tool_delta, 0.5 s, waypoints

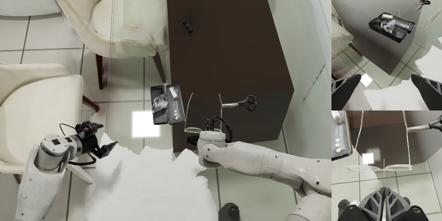R 128 1102 363, 4 90 44, 100 0 -9, 1. L -239 1066 370, 53 71 47, 66 0 -75, 82. Camera 1181, -2 92 40, 100 2 0

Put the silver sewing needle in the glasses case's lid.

R611407549508501484499 L500500500500500500500
